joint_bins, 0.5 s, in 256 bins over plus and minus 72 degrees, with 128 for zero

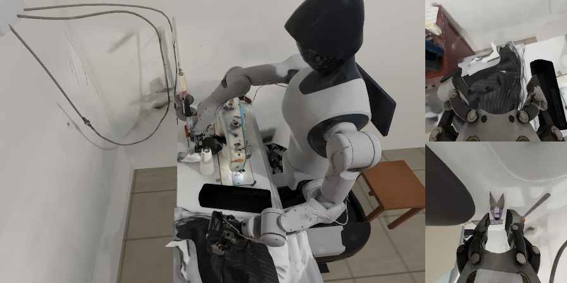R joints -173 93 87 -52 3 -34 24, 496 -321 13, 4 -40 -92, 100 4 3, 34. L joints 83 -84 -117 -117 61 -35 -70, 455 351 225, 78 -21 -59, -27 -96 -1, 121. Camera 476 669 1108, -5 -65 -75, -100 9 -1

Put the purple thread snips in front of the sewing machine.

127 128 128 129 128 128 128 0 128 128 128 128 128 128 128 255
